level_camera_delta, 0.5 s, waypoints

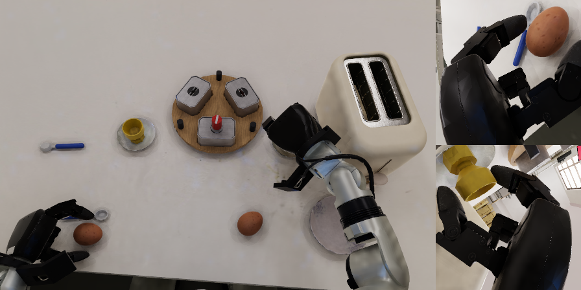R 158 637 340, 32 85 43, -80 0 60, 51, tips 2 53 133, 0 114 129, -40 44 61. L -252 648 138, 64 76 12, -1 16 -99, 56, tips -6 -52 133, -7 -117 135, -41 -42 56. Camera 677, 0 89 45, 100 0 0

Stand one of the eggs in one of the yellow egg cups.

R500500500500500500508t500501500i500500500 L504507500500500500444t502489499i502509499
